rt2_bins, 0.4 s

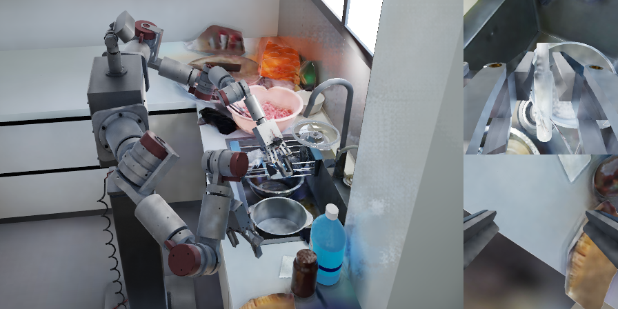R 310 -474 305, 29 -2 -96, 61 -76 21, 82. L 524 -75 289, 38 -55 -74, -87 -48 -10, 19. Camera 110 -1551 1405, 11 82 -56, 99 -14 0

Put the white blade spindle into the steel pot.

0 128 128 128 128 128 128 2 129 83 82 85 126 166 255
